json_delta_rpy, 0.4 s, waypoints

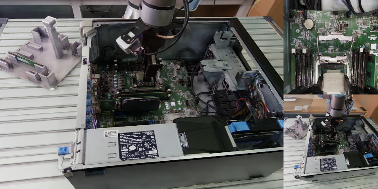R 319 -30 54, 7 -7 -100, 100 1 6, 42. Camera 752 -122 499, -62 12 -78, 12 99 7

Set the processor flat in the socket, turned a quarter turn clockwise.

{"arm": {"position": {"x": 0.1, "y": 1.2, "z": -6.1}, "rotation": {"roll": -0.1, "pitch": -0.6, "yaw": 0.0}, "grip": 0.37}}
